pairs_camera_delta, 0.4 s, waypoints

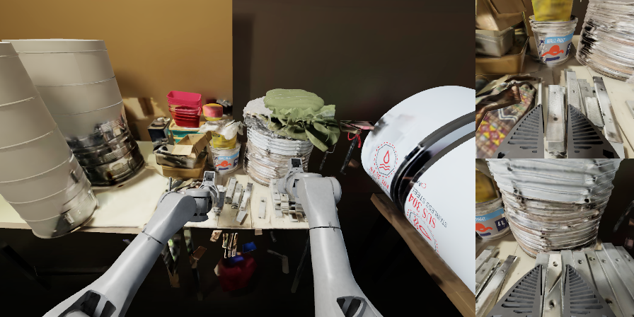R 208 108 853, 5 9 100, 100 4 -5, 42. L -94 159 863, 6 10 99, 100 6 -6, 45. Base. Camera 670, 1 -84 -54

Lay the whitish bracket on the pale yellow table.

R: position x=-29 y=+4 z=-104 rotation rx=+7.8 ry=-4.0 rz=-1.9 grip=+2 | L: position x=+0 y=+0 z=+0 rotation rx=-0.1 ry=+0.1 rz=-0.1 grip=+1 | base forward=+0 left=+0 turn_left=+0.0
